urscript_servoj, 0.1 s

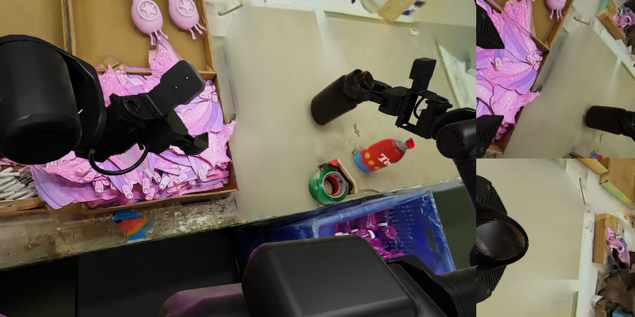R joints 41 -88 -39 -98 -83 40 11, 535 -484 179, 65 20 -74, 27 -96 -2, 64. L joints -78 62 -61 -133 115 61 27, 375 38 257, 36 -56 -74, -84 -55 0, 86. Camera 152 196 859, 21 -38 -90, -9 -92 37
servoj([0.7136, -1.5278, -0.6857, -1.7156, -1.4455, 0.6995, 0.1868]) # right
rq_move(103) # right
servoj([-1.3674, 1.0805, -1.0701, -2.3217, 2.0124, 1.0631, 0.4759]) # left
rq_move(52) # left

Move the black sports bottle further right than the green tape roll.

servoj([0.7066, -1.5428, -0.6948, -1.5216, -1.3476, 0.6480, 0.3466]) # right
rq_move(198) # right
